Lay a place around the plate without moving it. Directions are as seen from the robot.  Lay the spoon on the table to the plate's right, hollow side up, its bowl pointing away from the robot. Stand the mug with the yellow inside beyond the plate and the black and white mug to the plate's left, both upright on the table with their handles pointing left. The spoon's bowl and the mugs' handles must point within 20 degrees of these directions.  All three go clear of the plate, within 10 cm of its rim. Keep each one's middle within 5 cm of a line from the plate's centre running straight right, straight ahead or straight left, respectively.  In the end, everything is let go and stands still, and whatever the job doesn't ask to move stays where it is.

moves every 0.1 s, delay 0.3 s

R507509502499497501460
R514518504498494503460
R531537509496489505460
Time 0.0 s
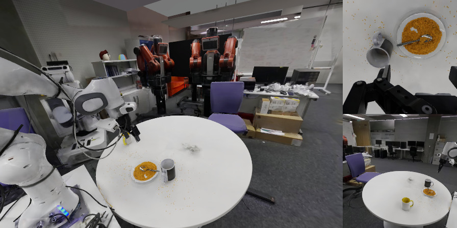C524 R439603390517598508417510555088e335499323

R547553515494485507465
R561567519493483509474
R569576522493482510484
R570576522493482509494
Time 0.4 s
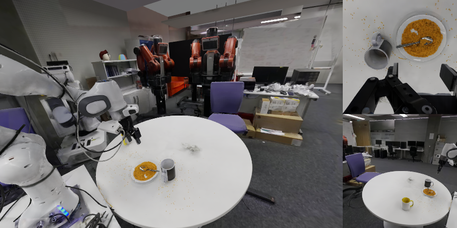C524 R442609391513599507413508549056e343498330

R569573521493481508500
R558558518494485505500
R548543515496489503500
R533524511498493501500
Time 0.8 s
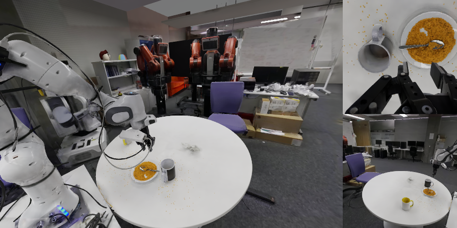C524 R457629395502600503406501533040e366498349

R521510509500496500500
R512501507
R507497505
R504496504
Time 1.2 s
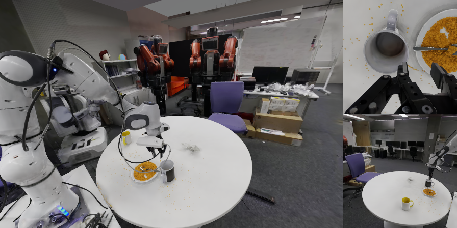C524 R467641398499600498403500525040e380504364

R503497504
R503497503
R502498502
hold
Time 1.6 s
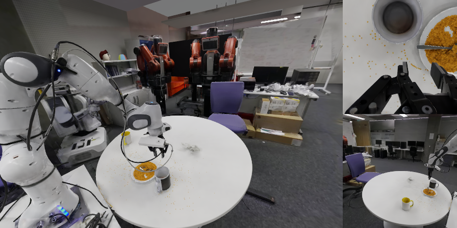C524 R469641399500600499403500524040e381504365

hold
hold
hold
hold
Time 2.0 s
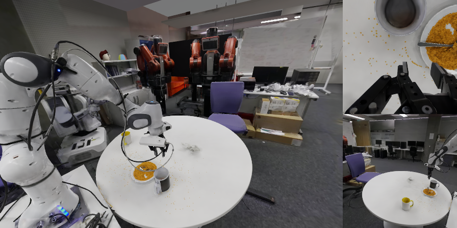C524 R469640399500600500403500524040e381504365

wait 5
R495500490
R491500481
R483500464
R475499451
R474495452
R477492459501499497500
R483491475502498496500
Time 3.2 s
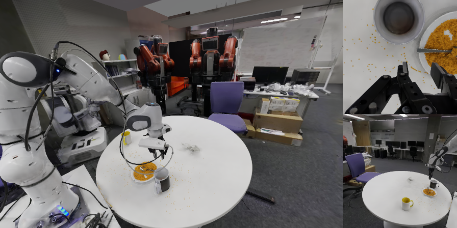C524 R467642393497600499403498525040e381504363

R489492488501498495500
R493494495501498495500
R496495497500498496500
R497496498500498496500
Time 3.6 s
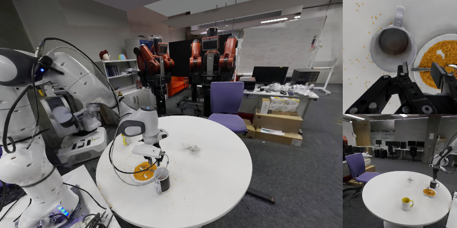C524 R462641383496600500403496525040e378501358

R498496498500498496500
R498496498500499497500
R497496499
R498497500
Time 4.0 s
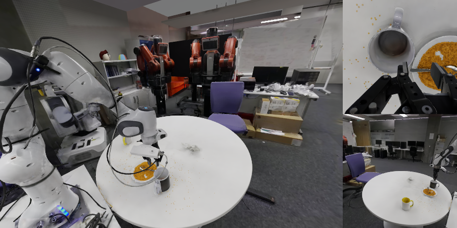C524 R461641382498600500403499523040e376501356

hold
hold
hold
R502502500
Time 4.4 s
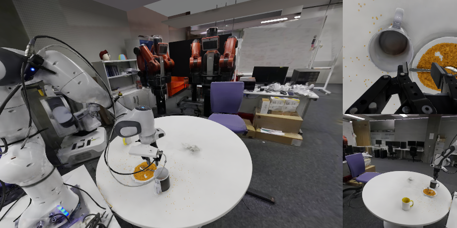C524 R461640382500600500403500522040e375500355

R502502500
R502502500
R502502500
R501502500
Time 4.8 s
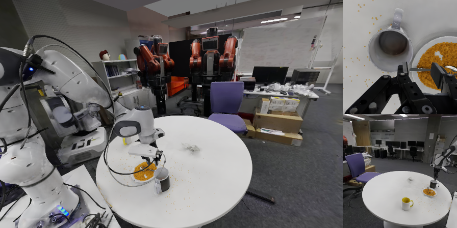C524 R461640382500600500403500524040e375500355

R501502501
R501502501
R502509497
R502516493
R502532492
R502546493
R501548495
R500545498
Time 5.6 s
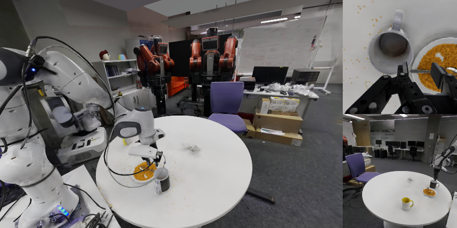C524 R461643381500600499403500524040e377501357

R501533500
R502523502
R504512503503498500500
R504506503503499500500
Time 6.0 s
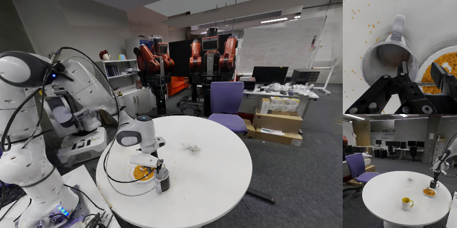C524 R460655379500600497403501525040e383505363

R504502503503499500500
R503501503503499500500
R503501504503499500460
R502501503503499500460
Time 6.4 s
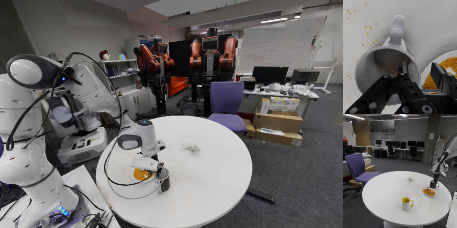C524 R460658379500600497403501525040e386507365

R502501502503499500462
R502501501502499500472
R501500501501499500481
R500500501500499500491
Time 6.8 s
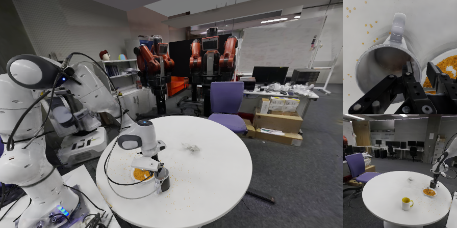C524 R461658380500600499403500525018e386507365

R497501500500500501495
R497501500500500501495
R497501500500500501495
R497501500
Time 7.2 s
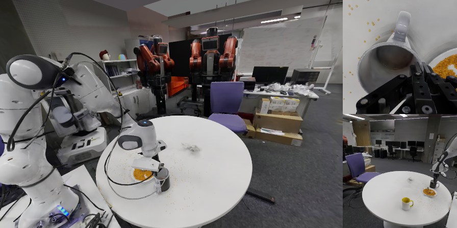C524 R462658380501600500403501524005e386507364

R497501500
R497501500
R497501500
R497501500
R497501500
R497489500
R497477501
R483460517499508501495
R471445533499516501495
R460446553500530499495
R464456546501527497495
R458468549501533497495
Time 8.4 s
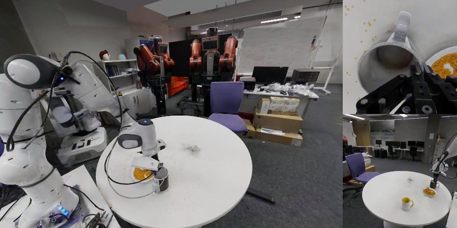C524 R459655383498600499404498529005e383505363

R470478531500527498495
R467483539500534498495
R477485530500527498495
R471485542500534497495
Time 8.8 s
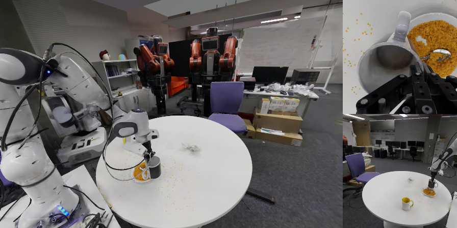C524 R447647399498600500416498554005e375501361

R479484532500527497495
R472484544500536497495
R467484551500542497495
R474484543500536497495
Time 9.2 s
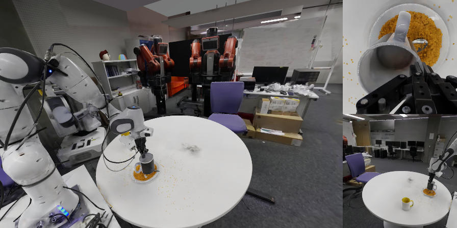C524 R437647411497600499438499578005e371500363

R471484549500540497495
R470485553500546496495
R467488558500553497495
R463492561499556497495
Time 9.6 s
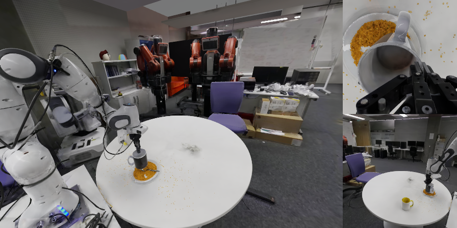C524 R427647423497600500466499594005e369501365

R473502550499553497495
R484511538499549497495
R499516521499536497495
R509518512500524497495
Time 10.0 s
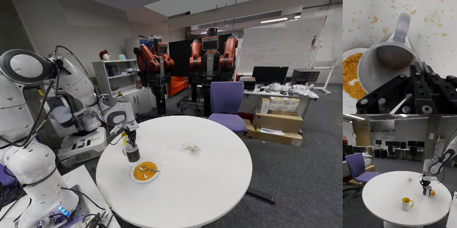C524 R414646438498600501517500599005e366501370

R512513509501514497495
R511508509501509497495
R510504510502506497495
R510501510502505497495
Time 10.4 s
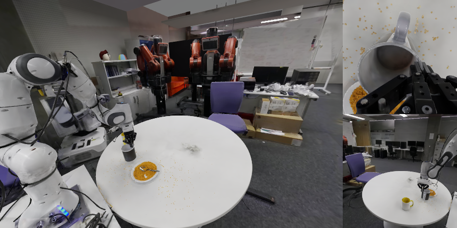C524 R411653441498600498543503590005e367504376

R509500510503504497495
R508500510503504498495
R507500510503503498495
R507499510503503498495
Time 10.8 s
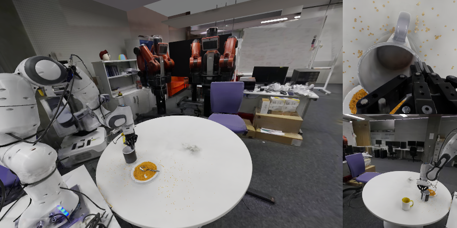C524 R412657441498600498545503589005e368506379

R508498510502502497495
R508499509502502497495
R508499509502502497535
R508499509502502497535
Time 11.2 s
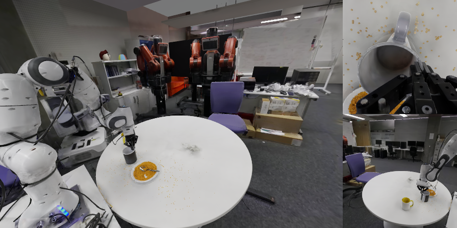C524 R412658442498600498546503589005e368507381

R508499509502502497533
R508498508502502498524
R506498506502502498515
R504497504501502499506
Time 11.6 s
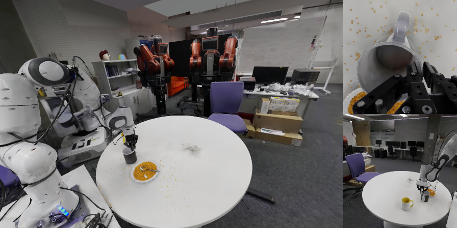C524 R412659442498600499546502589025e368507381

R502498501
hold
hold
R500499498
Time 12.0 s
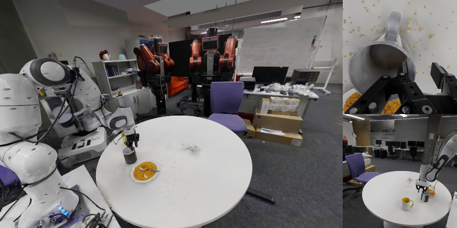C524 R414658444500600500547500588040e369507382

R500499498
R500499498
R500499498
R500499498
R500499498
R500499498
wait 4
R499488499
R499477499
R501464497
R501453494
R504455488500497500500
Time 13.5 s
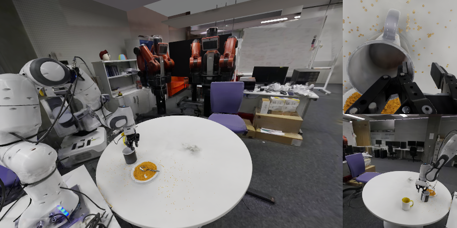C524 R414657444500600500548500588040e368506380

R508460483500493500500
R511474476499480501500
R513485471499467501500
R516495470499451501500
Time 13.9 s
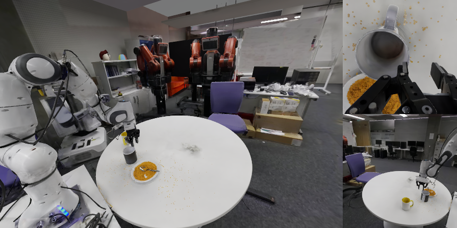C524 R418646443501600501546499589040e367503373

R512499476499458501500
R512502478499451501500
R508501486499462501500
R510502485500453501500
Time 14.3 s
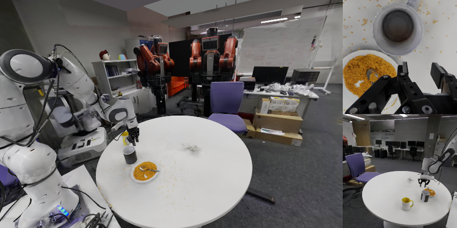C524 R422643435501600500513500599040e366501368

R507502489500462501500
R510504486500453501500
R507504490501462500500
R510506488501454500500
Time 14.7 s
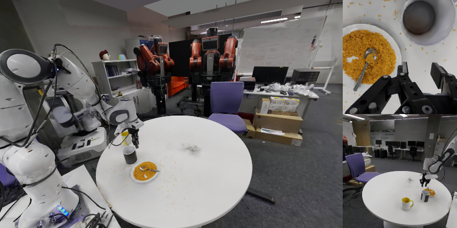C524 R426644431500600499473501596040e368501367

R508505492501462500500
R511507490501453500500
R509506494502462500500
R513509491502454500500
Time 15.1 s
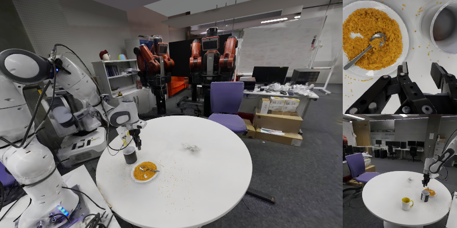C524 R429645426500600498437501577040e369501366

R511508494502463500500
R514511492502454500500
R511510495502463500500
R513511493502454500500
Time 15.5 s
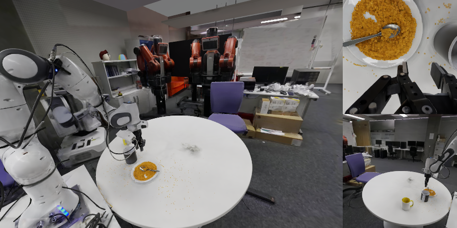C524 R432646422499600498411500546040e370501365

R511510496502463500500
R514511493502453500500
R512509496502463499500
R515510493502453499500
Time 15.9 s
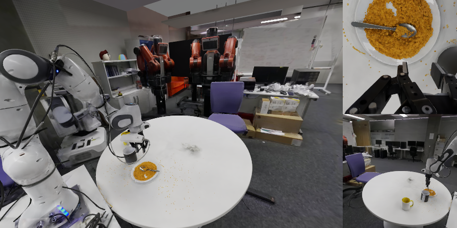C524 R435648418499600498400499507040e372501365

R513509496502463499500
R516510493502453499500
R513509496502462499500
R517511492502452499500
